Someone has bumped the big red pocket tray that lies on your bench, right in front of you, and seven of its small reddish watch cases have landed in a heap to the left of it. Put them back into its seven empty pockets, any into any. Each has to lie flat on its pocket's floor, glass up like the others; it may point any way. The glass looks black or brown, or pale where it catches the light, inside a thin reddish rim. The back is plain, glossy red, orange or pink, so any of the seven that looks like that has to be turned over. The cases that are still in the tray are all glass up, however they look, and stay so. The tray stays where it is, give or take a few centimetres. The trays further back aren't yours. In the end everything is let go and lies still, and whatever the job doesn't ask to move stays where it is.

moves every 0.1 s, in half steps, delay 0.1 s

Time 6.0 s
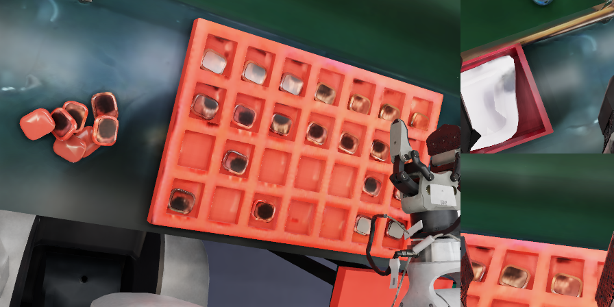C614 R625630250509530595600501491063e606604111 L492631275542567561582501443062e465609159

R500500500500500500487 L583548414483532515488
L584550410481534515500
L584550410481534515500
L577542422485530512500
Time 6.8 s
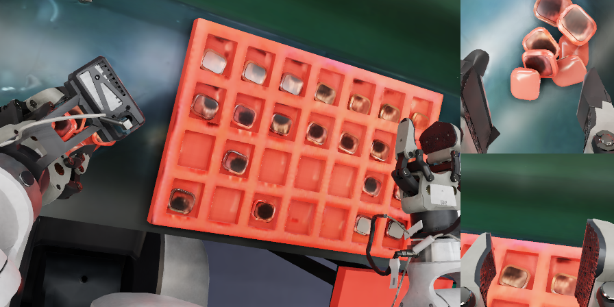C614 R625630250509530595600501491050e606604111 L519647246545585529555499417050e460604155

L515508486497506503500
L507504494
Le487496506
Le487496506
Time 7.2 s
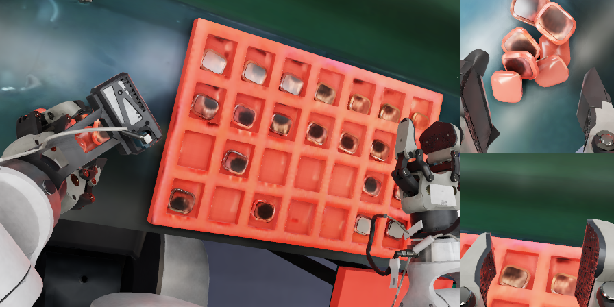C614 R625630250509530595600501491050e606604111 L521648244544586527553499415050e459604156

hold
hold
hold
L491514504496502501500
L479530508490504503500
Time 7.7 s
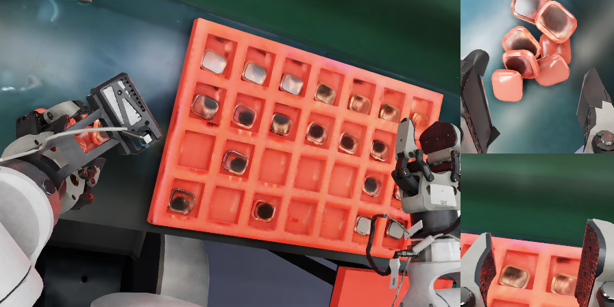C614 R625630250509530595600501491050e606604111 L521649244545586525552498415050e457605158

L459550517486504508500
L450562522482506509500e454504562
L456554520486506508500e448496561
L463542516490504509500
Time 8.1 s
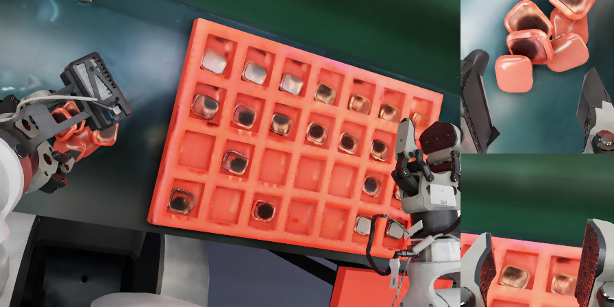C614 R625630250509530595600501491050e606604111 L513660247541590513549490413050e452605166

L480526510493502504500
L486518508495502503500e469488531
L491508504e471488522
L494504502
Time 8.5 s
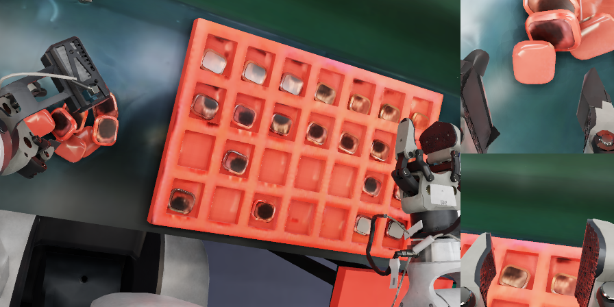C614 R625630250509530595600501491050e606604111 L510664248539592509548488413050e447605172

hold
hold
hold
L498512499500500500484
L497526495500500500484
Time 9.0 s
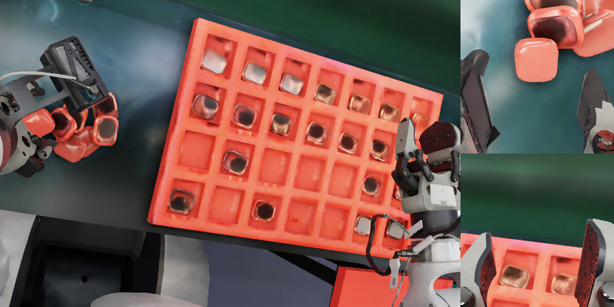C614 R625630250509530595600501491050e606604111 L510665248539591509548488413044e446604173

L496530493500500500491
L500528492e492494500
L500522494e491494504
L497514495
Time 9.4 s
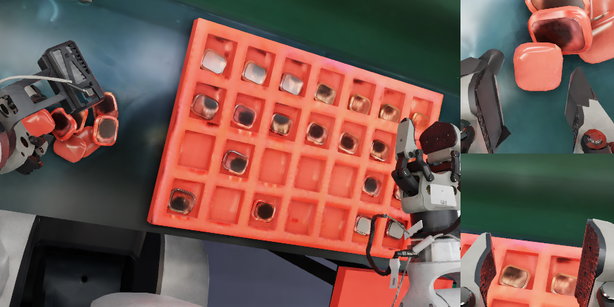C614 R625630250509530595600501491050e606604111 L510670247540591509548488413035e446604172

L499510498
L502512499
L504512499
L504510501
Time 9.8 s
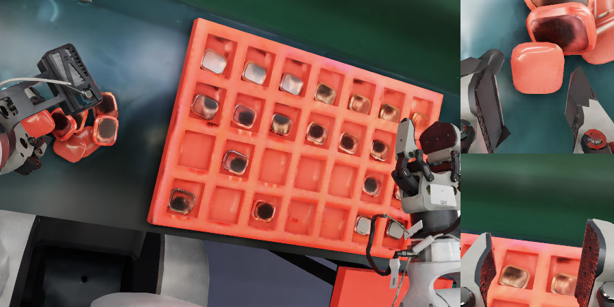C614 R625630250509530595600501491050e606604111 L510672247539592509548488413035e446604173

L504510501
L504510501
L504506499
hold
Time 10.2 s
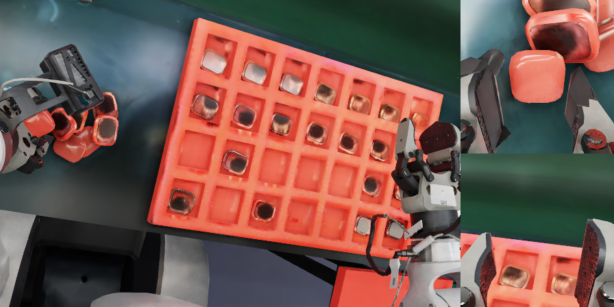C614 R625630250509530595600501491050e606604111 L511674247539592509548488413035e447604173

hold
hold
R487502499502492499500 L501500502500500500481
R474506496506482498500 L500498500500500500481
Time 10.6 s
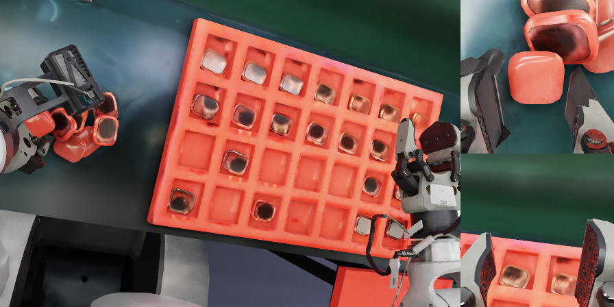C614 R624629250507529596600501493050e608603111 L511674247539592509548488413029e447604173

R461512492508472498500 L500498500500500500487
R454518490508466498500 L500498500500500500487
R452518490510464497500 L498494499500500500487
R454518491510464497500 L498486499
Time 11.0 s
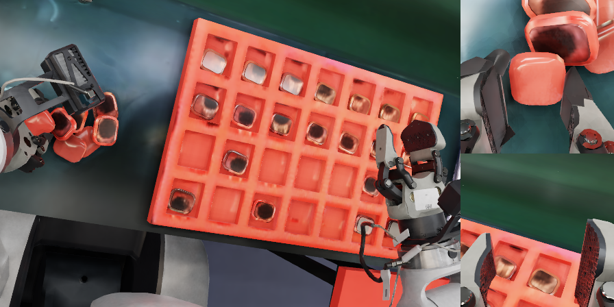C614 R612632248481520596598499520050e616602110 L511673247540591509548488413029e446604173

R452516492510462497500 L496468499498500499490
R448514493510462497500 L496452499497500497490
R448516493510462497500 L519444501487496483490
R448516493512462497500 L543440499473494470490
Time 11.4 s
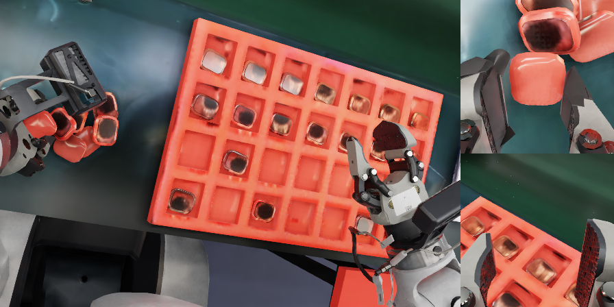C614 R602634246458514590590497543050e624603114 L513665245546589504547479414029e445604175

R451516494512464497500 L560446507467492463490e480498563
R451514494510464497500 L569456511464492460490e481498569
R449514495510462497500 L572464506462494458490
R449514495512462499500 L576464505462492456490
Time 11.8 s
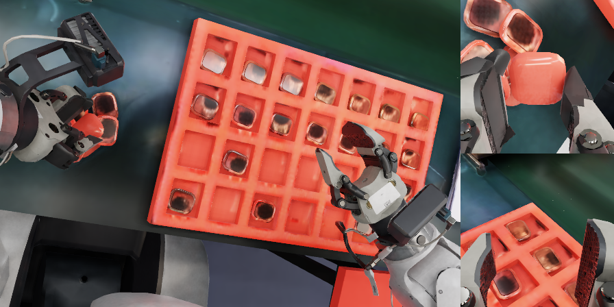C614 R590636244433507574573490567050e634605123 L529653246573566483538440430029e444605186

R449512495512462499500 L578462504462490456490e514512546
R451512494512462497500e555506566 L580462504462492456490e512510546
R451512496512464497500e554504572 L575466503462494458490
R450514497511462495500 L579466502460492457490
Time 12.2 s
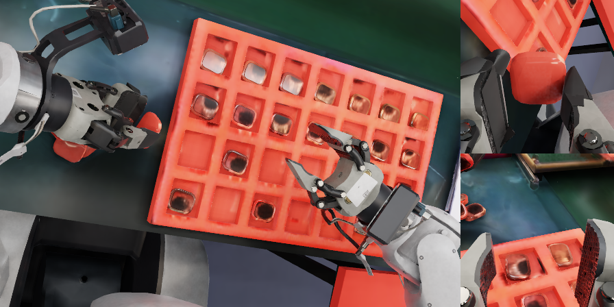C614 R579639241415502553552483584050e642608136 L546645246591532474517413453029e450609193

R448510499512462497500 L572472498465492462490
R450506505512464499500 L565480495470494466490e534516518
R456504507510470499500e523504581 L550488495477496475490e522508519
R464500512508476500500e524498574 L538498494483498482490
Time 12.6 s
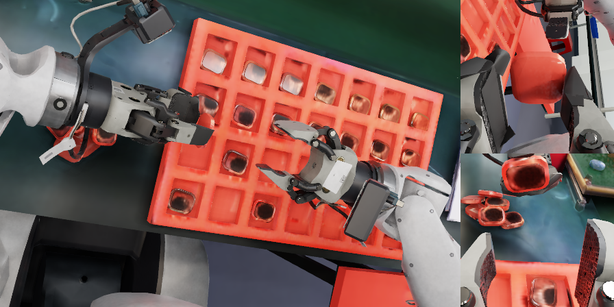C614 R569640241405499532531477592050e646610149 L557641245596506474498404472029e458613195

R479502508505484497500 L526498495489498489490
R487500507503490497500 L517500495494500493490
R492500502 L508500500e496498509
R496500501e507496511 Le492496508
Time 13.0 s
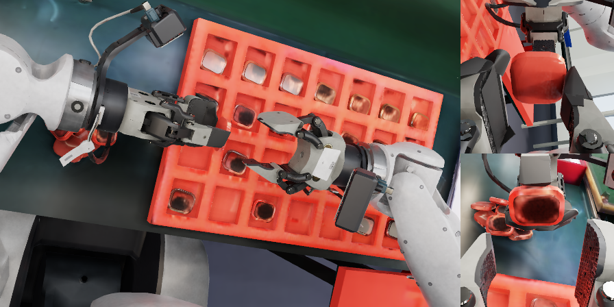C614 R566640242403500526525474593050e648610156 L561641245597500475494403476029e460614196

Re508494508
hold
hold
hold
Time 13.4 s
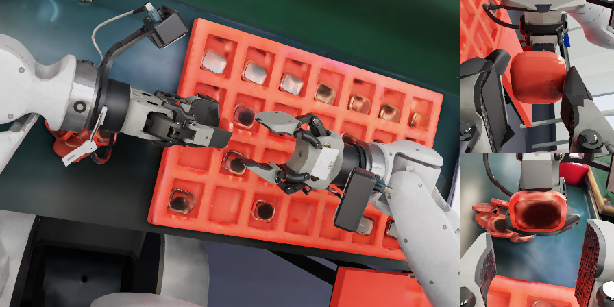C614 R566640242403500525525474593050e649610157 L561641245597500474494403476029e460614197

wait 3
R489502505501502498491
R479506506501502496491
R482498501502500499494
R482498501e507494511
R480500501e510494514
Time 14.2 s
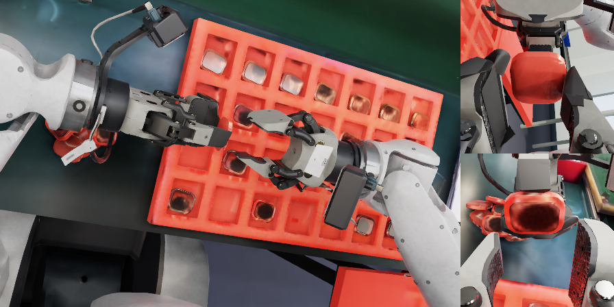C614 R563641243404501527526473593041e648610157 L561641245597500474494403476029e460614197

R484504500499500496500
R492502500
R490498501
R486498502
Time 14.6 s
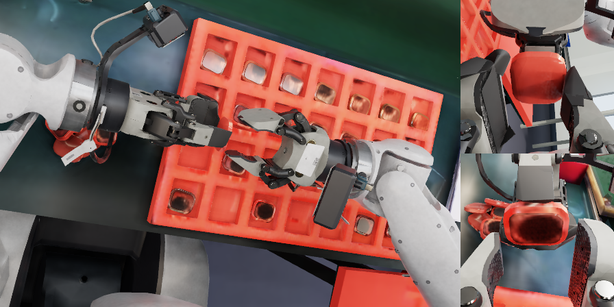C614 R561641243404503527525473593041e649610159 L561641245597500474494403476029e460614197

R484498502e504498514
R484498502e508494514
R491500498
R498500499
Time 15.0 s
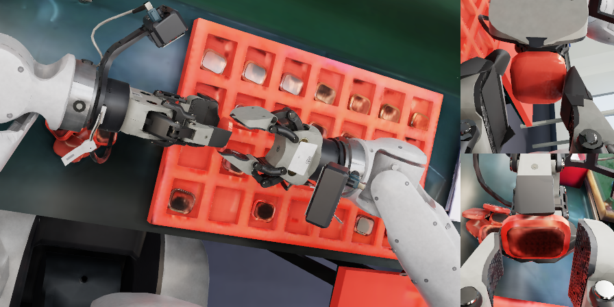C614 R558641244404503527525473593041e649610160 L561641245597500474494403476029e460614197

hold
hold
hold
R500500500500500500481
R500500500500500500481
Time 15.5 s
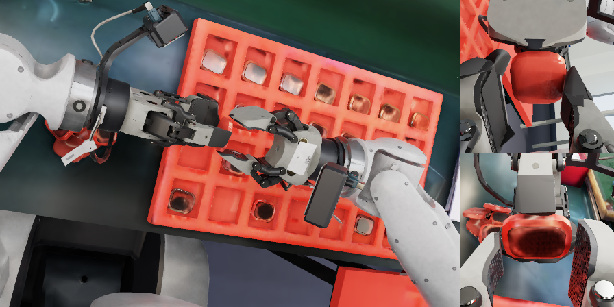C614 R558641244404503527525473593035e649609161 L561641245597500475494403476029e460614197

R500498500501500502488
R500498500500500500488
R500500500500500500488
hold
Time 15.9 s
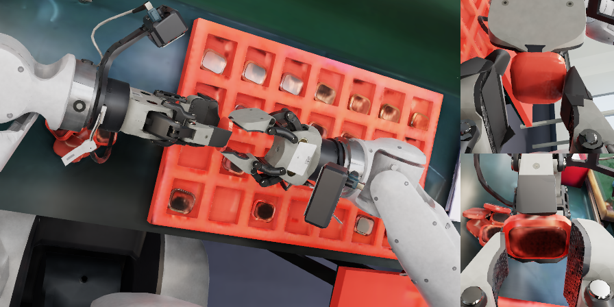C614 R558641244404503527525473593035e649609161 L561641245597500475494403476029e460614197

hold
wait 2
L498500501500500500517
L498500501500500500517
L494500502500500500513
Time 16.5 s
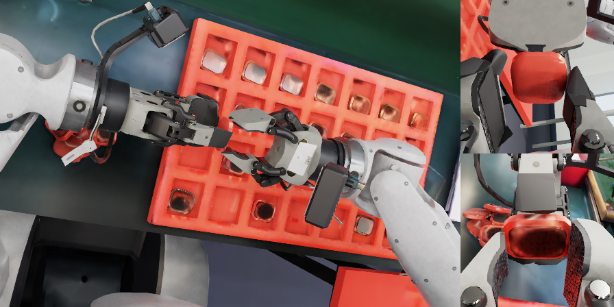C614 R558641244404502527525473593034e649609160 L561641245597500474494403476043e459614197

L490500503
R514500496 L475500507
R527500493e523482502 L459500509e466482511
R554506484498500492490e543464489 L443510511509506512500e451472527
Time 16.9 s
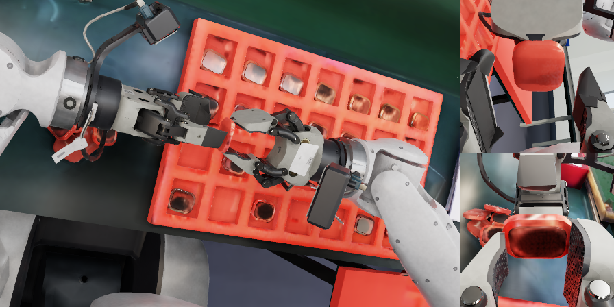C614 R562641243404503527526473593034e653606159 L554641246597501474495403475045e455611200

R569510473494500485490 L436518509518516522500
R575518464488504470490 L450518507531524531500
R575526455485506458490 L465524501539530537500
R568526451482504457490 L479520497539532537500e471464555
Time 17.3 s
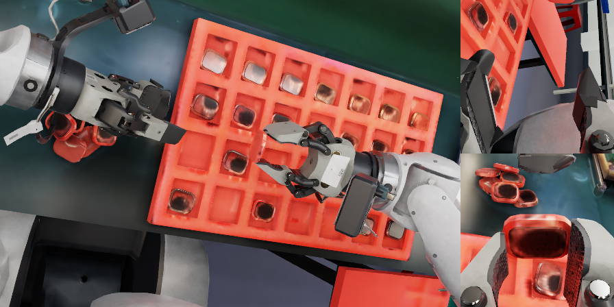C614 R575645238407522529524475594034e661597154 L545646247589527462509410457045e449606206

R562526453482506455490 L486522495539532539500e476462556
R556524452482506455490 L488522493539532539500
R554524453482504457490 L492520492539532537500
R554524455482504457490 L492520494539532537500
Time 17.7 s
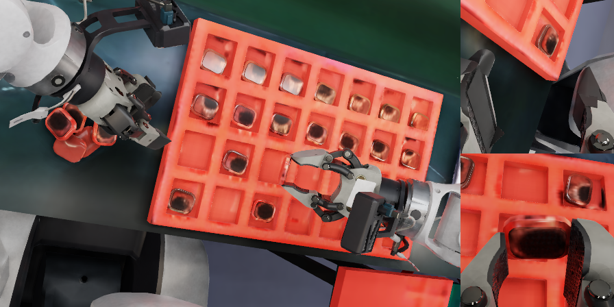C614 R587651229421554528521481596034e669582149 L542651245566562457520430431045e446600216

R556524454482504455490 L494520493539534537500e505472557
R554524455482504457490 L496520493539534537500e510470560
R553522457482504457490 L490522494539534539500
R553522457482506457490 L492520492539534537500
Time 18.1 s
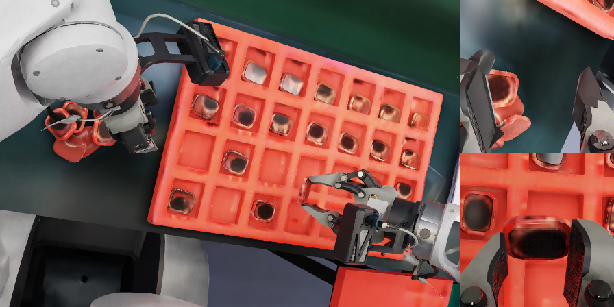C614 R599657220444580522520488597034e673572147 L539657245534588467518459410045e449597226

R551520458484506457490 L497518490536534536500
R550522456482504457490 L497520490537532538500e542476563
R548522456483504459490 L497520490537532538500e547444593
R544520463483506461490 L491518496534532534500
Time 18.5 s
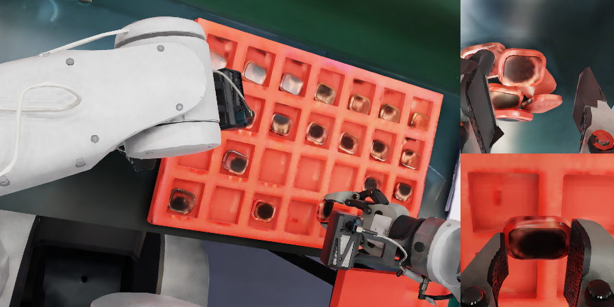C614 R614663210479597511522494597034e673572148 L537663243499600491502491400045e459592238

R540520463484506463490 L494514500530528529500
R526514472489504474490 L496510499522520521500e558448563
R517512477491502482490 L496508499517516516500e552454548
R513508486494500487490 L496504501511512511500
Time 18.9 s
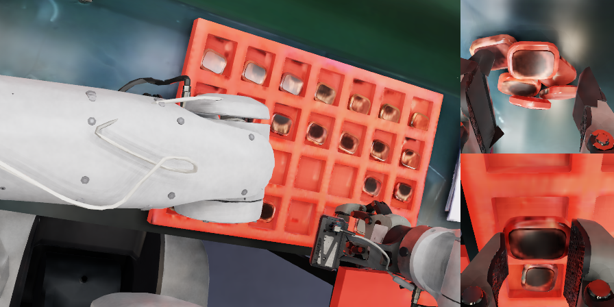C614 R620666205498600503523497597034e672577148 L536665243485599507490505401045e468584249

R506504490496500493490 L498504501506508509500
R503502495
Le509486510
Le504486509
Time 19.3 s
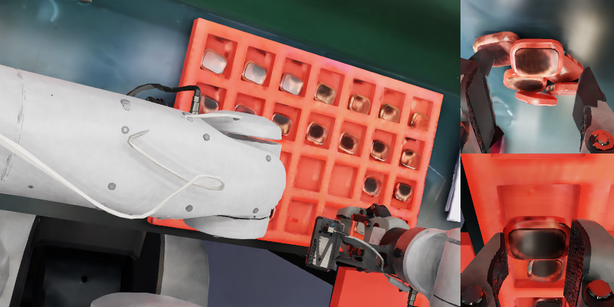C614 R621666204500600502523498597034e671579148 L536665243482598509488507401045e471581251

hold
hold
hold
R502508501 L494512500498500501496
R507514502500498500490 L486522502499500502500
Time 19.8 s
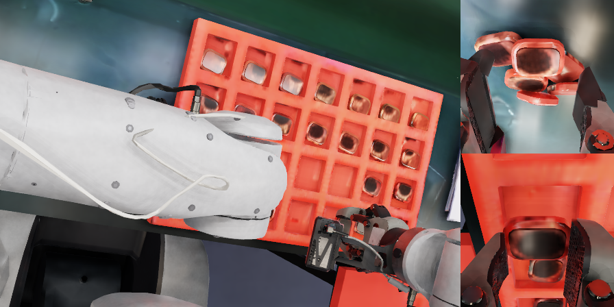C614 R621667204501600502523498597034e671579148 L535666243482598509487507401043e472579253

R504510501 L488516501e510478514
R501510498 L490516501e515472519
R499512498 L490516509501502504500
R499514498 L487518506
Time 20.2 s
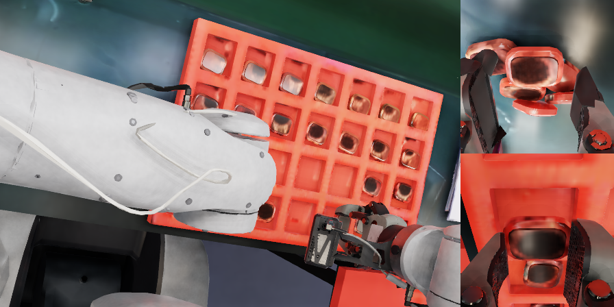C614 R622669205501600503523497597034e671580148 L533670243480598509487506401042e474577254

R499508498 L497510503
R499506496 L496510501e519470516
R499508498 L498510499e524464521
R499510498 L494508508
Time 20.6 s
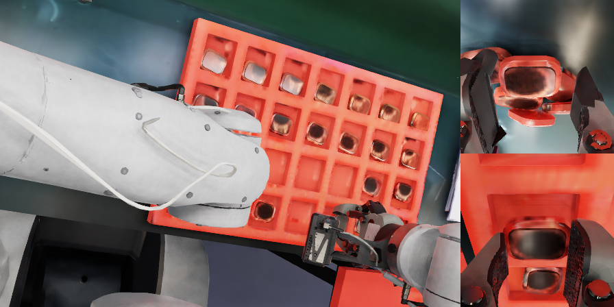C614 R622671205501600503523497597034e670580149 L533672243480598508487505401042e475575255

R499508498 L495510505
R499508496e502498508 L495512503
R499506496e503498510 L496510501e517480510
L498506501e517480510
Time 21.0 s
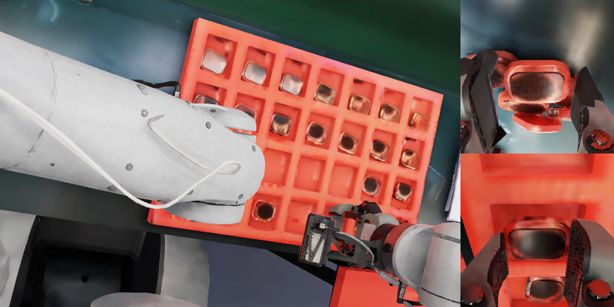C614 R621672204500600502523498597034e670581149 L532674243480598508487505401042e477573257

L498498507
L499500504
hold
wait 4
R500500500500500500514 L500500500500498500480
